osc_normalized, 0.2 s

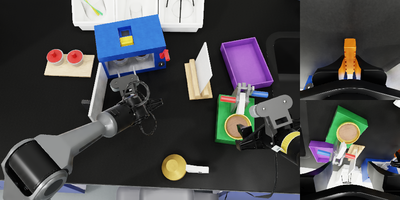R 233 -209 193, 58 22 -79, -36 93 0, 70. L 330 107 41, 40 9 -91, -29 95 -4, 16. Camera 0 3 845, 41 7 -91, 5 -100 -5

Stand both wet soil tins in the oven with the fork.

[0.000, 0.000, 0.000, 0.000, 0.000, 0.000, -0.64, -0.054, 0.054, 0.321, -0.002, -0.018, -0.100, 1.00]
